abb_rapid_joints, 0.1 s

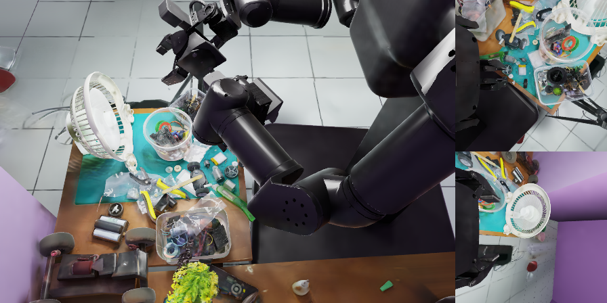R joints 16 -12 1 -123 -11 52 2, 460 -226 197, 80 12 -59, 16 -99 2, 105. L joints -25 9 -60 -88 93 85 70, 264 -35 97, 12 -6 -99, -80 -59 -6, 21. Camera 318 470 889, -3 -53 -85, -100 6 0
T_ROB_R: MoveAbsJ [15.9,-12.3,1.5,-122.6,-10.9,52.2,1.6], vmax, fine, tool0;
T_ROB_R: g_MoveTo 104.6;
T_ROB_L: MoveAbsJ [-24.7,9.3,-59.5,-88.4,92.6,85.5,69.9], vmax, fine, tool0;
T_ROB_L: g_MoveTo 20.9;

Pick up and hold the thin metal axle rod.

T_ROB_L: MoveAbsJ [-26.3,7.8,-61.8,-85.9,92.6,86.0,68.7], vmax, fine, tool0;
T_ROB_L: g_MoveTo 19.5;
